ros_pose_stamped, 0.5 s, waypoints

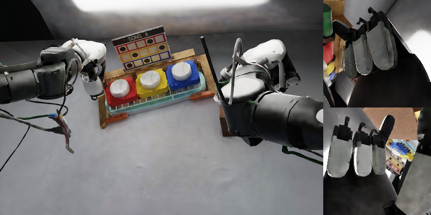R 445 -188 122, -1 26 -97, -100 -6 0, 39, tips 38 107 70, 42 41 77, 22 76 5, 36 77 -8, 48 76 -26. L 549 213 47, 9 -42 -90, 97 25 -2, 14, tips 37 -87 63, 37 -44 65, 23 -70 6, 37 -68 -8, 51 -65 -21. Camera 6 -211 719, 56 29 -77, 20 -96 -22
right_pose: {position: {x: 0.4447, y: -0.1885, z: 0.1219}, orientation: {x: -0.722, y: 0.680, z: 0.094, w: 0.092}}
right_gripper: {position: 0.0394}
right_thumb: {thumb_x: 0.0382, thumb_y: 0.1066, thumb_z: 0.0702}
right_index: {index_x: 0.0424, index_y: 0.0412, index_z: 0.0767}
right_middle: {middle_x: 0.0224, middle_y: 0.0763, middle_z: 0.0054}
right_ring: {ring_x: 0.0356, ring_y: 0.0770, ring_z: -0.0079}
right_little: {little_x: 0.0478, little_y: 0.0758, little_z: -0.0260}
left_pose: {position: {x: 0.5492, y: 0.2128, z: 0.0475}, orientation: {x: 0.595, y: 0.774, z: -0.140, w: 0.168}}
left_gripper: {position: 0.0140}
left_thumb: {thumb_x: 0.0367, thumb_y: -0.0867, thumb_z: 0.0631}
left_index: {index_x: 0.0368, index_y: -0.0444, index_z: 0.0650}
left_middle: {middle_x: 0.0231, middle_y: -0.0699, middle_z: 0.0056}
left_ring: {ring_x: 0.0373, ring_y: -0.0681, ring_z: -0.0084}
left_little: {little_x: 0.0508, little_y: -0.0654, little_z: -0.0211}

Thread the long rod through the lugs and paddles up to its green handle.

right_pose: {position: {x: 0.4461, y: -0.1843, z: 0.1221}, orientation: {x: -0.724, y: 0.677, z: 0.097, w: 0.091}}
right_gripper: {position: 0.0403}
right_thumb: {thumb_x: 0.0383, thumb_y: 0.1058, thumb_z: 0.0701}
right_index: {index_x: 0.0424, index_y: 0.0418, index_z: 0.0766}
right_little: {little_x: 0.0479, little_y: 0.0758, little_z: -0.0259}
left_pose: {position: {x: 0.5508, y: 0.2129, z: 0.0475}, orientation: {x: 0.597, y: 0.772, z: -0.136, w: 0.167}}
left_gripper: {position: 0.0092}
left_thumb: {thumb_x: 0.0368, thumb_y: -0.0871, thumb_z: 0.0631}
left_index: {index_x: 0.0368, index_y: -0.0439, index_z: 0.0652}
